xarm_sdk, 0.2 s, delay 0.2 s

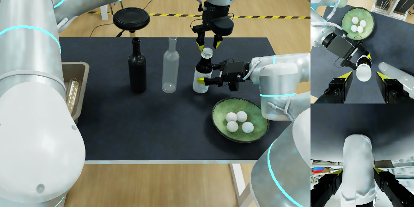R 820 -183 75, 31 85 -41, -94 35 1, 64. L 818 -191 211, 0 -1 -100, -33 94 -1, 55. Camera 44 17 789, 66 -2 -75, -1 -100 1
right.set_servo_cartesian([820.2, -182.7, 75.0, 178.9, 65.6, -111.4])
right.set_gripper_position(667)
left.set_servo_cartesian([818.4, -191.0, 211.1, -179.6, -0.1, -160.8])
left.set_gripper_position(569)

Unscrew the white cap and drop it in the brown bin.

right.set_servo_cartesian([819.2, -183.8, 72.3, 178.7, 65.3, -111.7])
right.set_gripper_position(246)
left.set_servo_cartesian([817.6, -191.0, 203.1, -179.5, -0.2, -160.8])
left.set_gripper_position(561)
